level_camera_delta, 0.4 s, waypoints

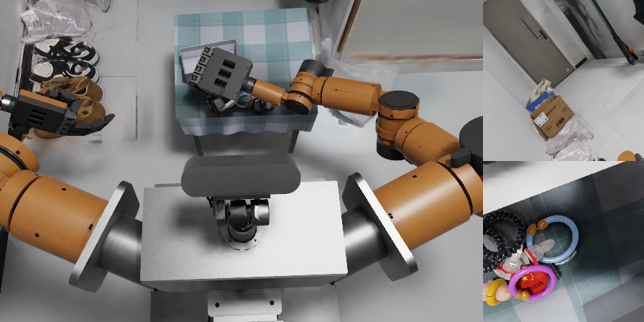R -116 1220 660, -11 99 7, 50 11 -86, 17, tips -97 -81 142, -87 -101 142, -56 -108 138, -37 -90 43, -19 -109 36. L -529 1150 621, -1 39 92, 100 -2 2, 151, tips -94 46 167, -183 207 115, -159 231 111, -37 91 43, -19 109 34. Camera 1279, -1 94 34, 100 1 0

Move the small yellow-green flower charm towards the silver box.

R500523500500500500499t501501501i500500500m500500500r500500500l500500500 Li500500500m500500500r500500499
